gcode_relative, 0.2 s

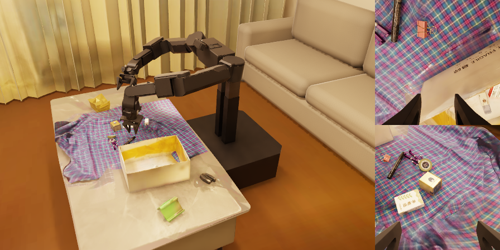R 611 -229 183, 60 62 -50, 72 -70 0, 76. L 687 203 166, 2 -3 -100, -76 64 -3, 33. Base. Camera 1034 1644 1200, -34 -75 -56, -91 42 0

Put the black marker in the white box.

T1 G91 G1 X0.0 Y0.0 Z0.0 A0.0 B0.0 C0.0 S76.9
T2 G91 G1 X2.9 Y-58.9 Z2.5 A-0.3 B0.4 C-5.4 S36.9
